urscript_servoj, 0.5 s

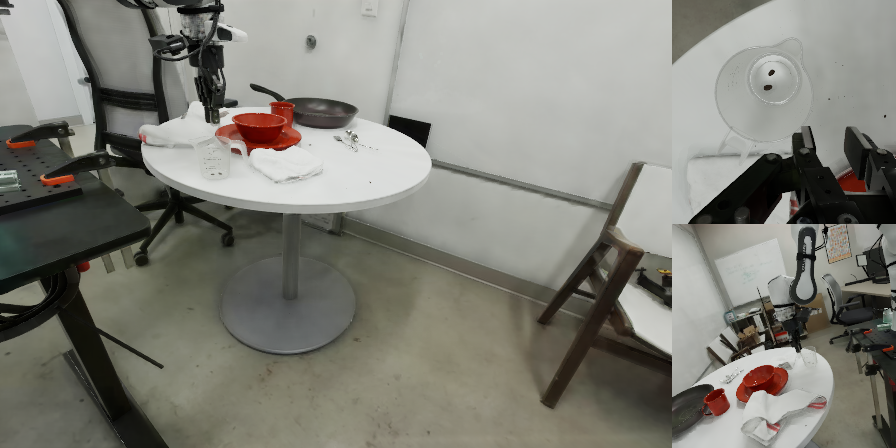R joints -13 19 7 -140 -16 158 21, 473 -40 121, -3 -6 -100, 20 98 -6, 29. Camera 16 -769 350, 69 50 -52, 63 -77 10
servoj([-0.2253, 0.3344, 0.1250, -2.4481, -0.2757, 2.7627, 0.3610])
rq_move(171)

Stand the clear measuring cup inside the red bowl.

servoj([-0.2155, 0.2771, 0.0997, -2.5433, -0.2951, 2.8157, 0.4021])
rq_move(172)
